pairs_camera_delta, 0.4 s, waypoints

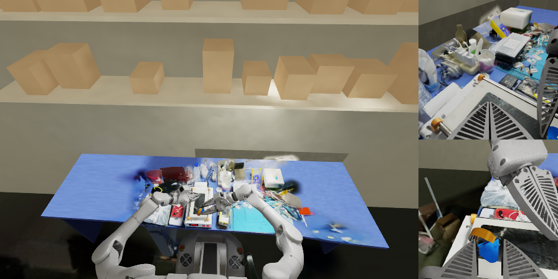R -43 464 1280, -81 46 36, -9 -71 70, 38. L -75 387 1340, 67 13 73, 53 60 -60, 0. Camera 1363, 0 -70 -71

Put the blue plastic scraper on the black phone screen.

R: position x=+0 y=-2 z=+0 rotation rx=+0.1 ry=+0.2 rz=+0.4 grip=+2 | L: position x=+0 y=+2 z=+2
